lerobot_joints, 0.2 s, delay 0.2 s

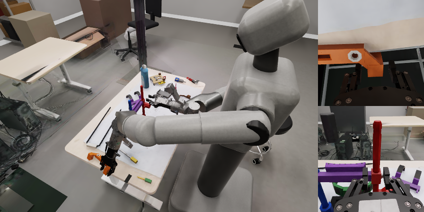R joints 10 20 -60 -103 17 1 -58, 467 -30 197, 100 5 1, 5 -100 2, 25. L joints -82 22 132 -59 -1 36 -63, 507 367 22, 10 57 -82, -98 19 1, 44. Camera 95 614 844, 32 -65 -69, -90 -44 0
{"right_j1.pos": 9.7, "right_j2.pos": 19.7, "right_j3.pos": -59.6, "right_j4.pos": -102.5, "right_j5.pos": 17.2, "right_j6.pos": 1.2, "right_j7.pos": -57.7, "right_grip.pos": 35, "left_j1.pos": -82.5, "left_j2.pos": 21.6, "left_j3.pos": 131.5, "left_j4.pos": -59.0, "left_j5.pos": -0.9, "left_j6.pos": 35.9, "left_j7.pos": -62.7, "left_grip.pos": 63}

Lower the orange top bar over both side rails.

{"right_j1.pos": 9.7, "right_j2.pos": 19.7, "right_j3.pos": -59.6, "right_j4.pos": -102.5, "right_j5.pos": 17.2, "right_j6.pos": 1.2, "right_j7.pos": -57.7, "right_grip.pos": 36, "left_j1.pos": -81.4, "left_j2.pos": 21.3, "left_j3.pos": 131.4, "left_j4.pos": -57.3, "left_j5.pos": -0.9, "left_j6.pos": 35.1, "left_j7.pos": -62.3, "left_grip.pos": 0}
